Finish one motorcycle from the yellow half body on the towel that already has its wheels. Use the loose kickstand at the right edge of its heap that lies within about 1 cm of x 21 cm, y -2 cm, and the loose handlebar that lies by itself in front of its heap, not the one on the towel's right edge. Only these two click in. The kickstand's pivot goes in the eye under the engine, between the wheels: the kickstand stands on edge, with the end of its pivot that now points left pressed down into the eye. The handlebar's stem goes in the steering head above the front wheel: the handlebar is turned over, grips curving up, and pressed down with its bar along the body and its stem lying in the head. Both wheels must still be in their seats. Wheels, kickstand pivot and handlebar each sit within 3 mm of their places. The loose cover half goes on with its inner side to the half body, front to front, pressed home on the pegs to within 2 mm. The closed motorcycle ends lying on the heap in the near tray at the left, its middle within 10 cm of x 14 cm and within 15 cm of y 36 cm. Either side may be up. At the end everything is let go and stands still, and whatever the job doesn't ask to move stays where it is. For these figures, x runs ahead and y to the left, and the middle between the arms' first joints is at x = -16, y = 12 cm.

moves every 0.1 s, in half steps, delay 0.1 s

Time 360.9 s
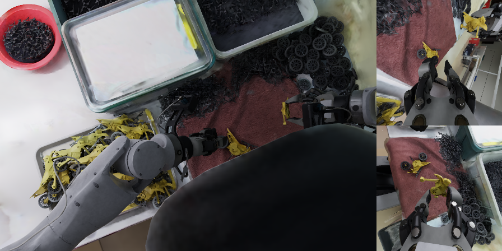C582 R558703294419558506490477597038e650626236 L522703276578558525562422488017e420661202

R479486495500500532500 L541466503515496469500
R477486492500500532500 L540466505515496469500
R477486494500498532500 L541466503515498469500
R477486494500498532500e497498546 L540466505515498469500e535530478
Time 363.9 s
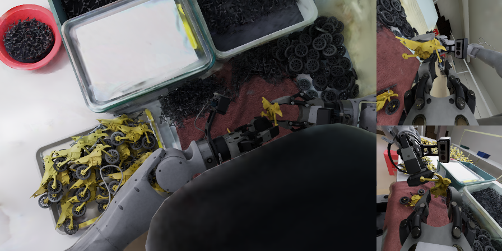C582 R546693291400506505503473596038e647631250 L549684281593502538515407466017e439675197

L505500504
hold
hold
hold
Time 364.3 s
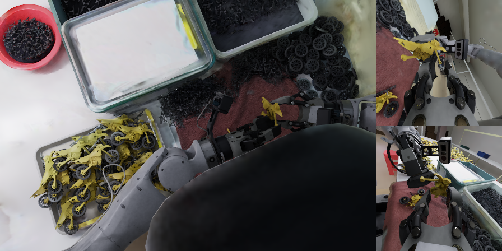C582 R546693291400506505503473596038e647631250 L550684281593502538515407466017e440675198

L499502504
L499504504
L499502502500498500483
L500500500500498500483
L501500498500500500492
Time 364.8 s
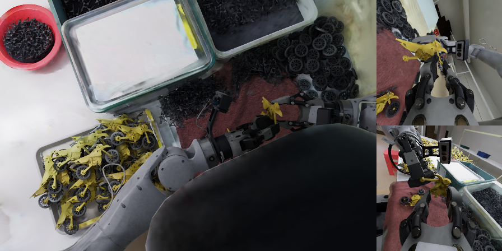C582 R546693291400506505503473596038e647631250 L550685282592502539516407466007e440675198

L501500498500500500494
L500500500500500500494
L500500500500500500494
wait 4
R498500499500500500514
R498500499500500500514
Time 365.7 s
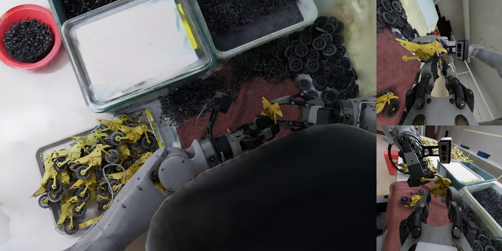C582 R546693291400506505503473596041e647631250 L550685282592502539516407466007e440675198

R500500500500500500510
hold
hold
hold
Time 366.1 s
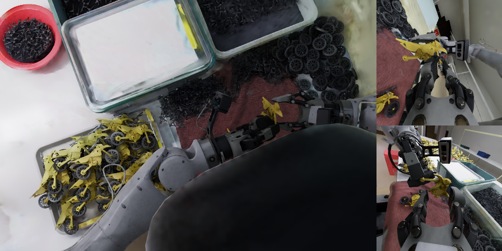C582 R546693291400506505503473596051e647630250 L550685282592502539516407466007e439675197

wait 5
R517498499 L491500495
R535498497 L482500492
R549504517497508497500 L473506487499502508494
R555506536492514493500 L472510484499504515494
R550504553491520490500 L477514486501506522494
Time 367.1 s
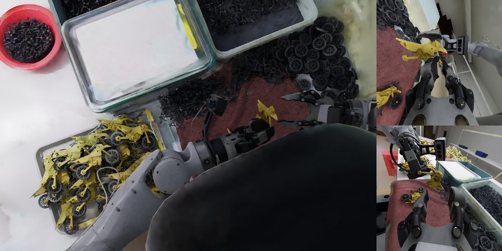C582 R553692294401507509507475597051e648627249 L545686279593507537520408467007e436673196

R544504563489524490500 L484516490504506527494
R533500553490520492500 L491510490503506522494
R532500555492520493500 L493512489501506522494
R534500562490524492500 L491516489502506526494
